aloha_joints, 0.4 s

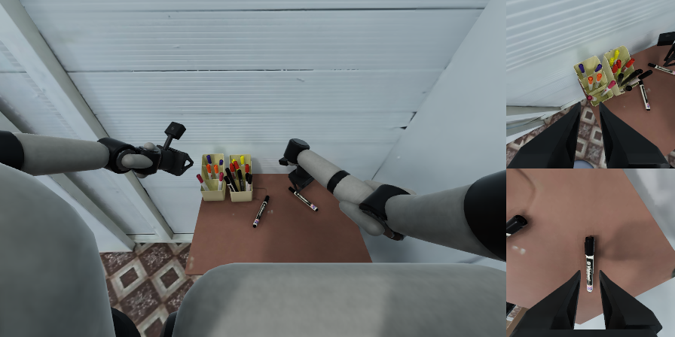R joints -27 4 -33 -70 -44 79 -67, 546 -128 55, -1 -2 -100, 65 -76 1, 30. L joints -72 66 -95 -92 80 4 -5, 519 278 227, 64 -31 -71, -43 -90 0, 29. Torso joints 703. Base. Camera 63 58 665, 70 0 -72, 0 -100 0
[-1.260, 1.145, -1.650, -1.610, 1.394, 0.071, -0.088, 0.32, -0.469, 0.075, -0.580, -1.218, -0.769, 1.380, -1.161, 0.33, 0.703, 0.000, 0.000, 0.000]

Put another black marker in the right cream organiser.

[-1.260, 1.145, -1.650, -1.610, 1.394, 0.071, -0.088, 0.33, -0.361, 0.095, -0.418, -1.289, -0.714, 1.235, -1.131, 0.29, 0.703, 0.000, 0.000, 0.000]
